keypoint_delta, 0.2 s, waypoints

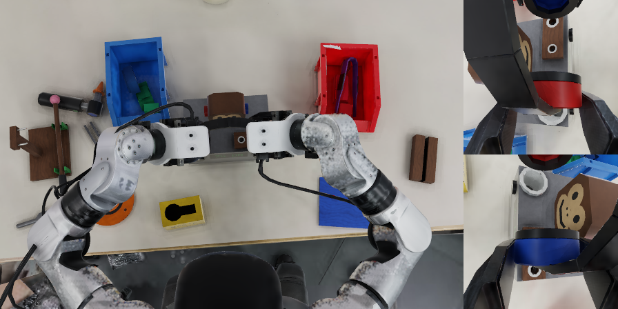R 41 758 238, -64 73 23, -6 -34 94, 46. L -54 755 232, 60 74 31, 7 33 -94, 46. Camera 922, 0 97 26, 100 0 0

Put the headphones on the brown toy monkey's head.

R499491503519510514517521486 L500493504480509510485520483
